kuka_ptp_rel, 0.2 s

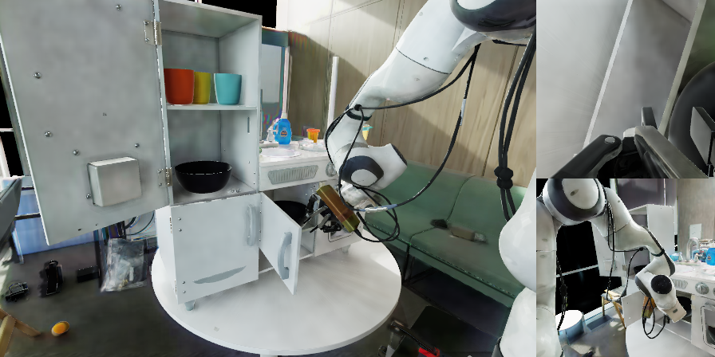R joints -22 11 7 -137 105 162 -40, 542 -142 244, 62 16 -77, 75 16 64, 30. Camera 55 485 629, 71 -64 -29, -67 -75 3

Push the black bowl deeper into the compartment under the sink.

PTP_REL {A1 0.70, A2 3.35, A3 -0.03, A4 4.56, A5 -3.16, A6 0.86, A7 3.57}
GRIP(29.7)
